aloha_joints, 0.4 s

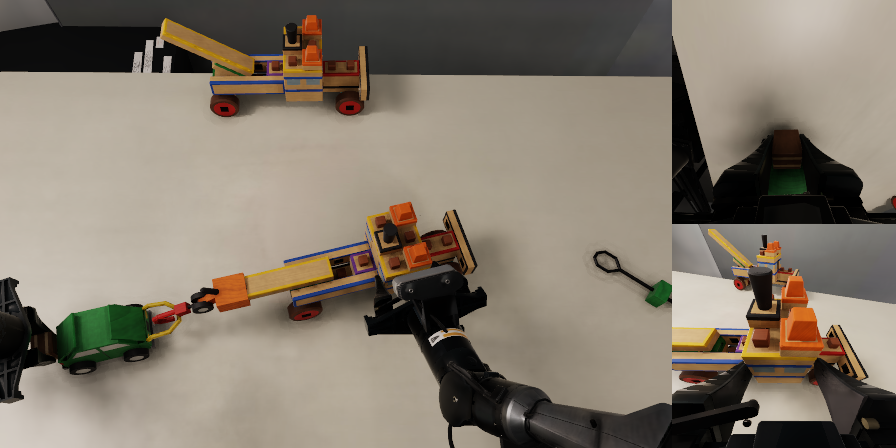R joints 53 91 -24 55 -38 -25, 291 -105 99, 83 21 -52, 25 -97 0, 77. L joints 46 91 -45 -12 54 -58, 203 413 50, 6 -19 -98, 97 26 1, 32. Camera 9 5 865, 43 -1 -90, 0 -100 1
[0.795, 1.597, -0.790, -0.211, 0.940, -1.018, 0.32, 0.929, 1.584, -0.411, 0.964, -0.657, -0.441, 0.77]

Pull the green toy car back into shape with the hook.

[0.795, 1.597, -0.790, -0.211, 0.940, -1.018, 0.19, 0.929, 1.584, -0.425, 0.955, -0.654, -0.426, 0.79]
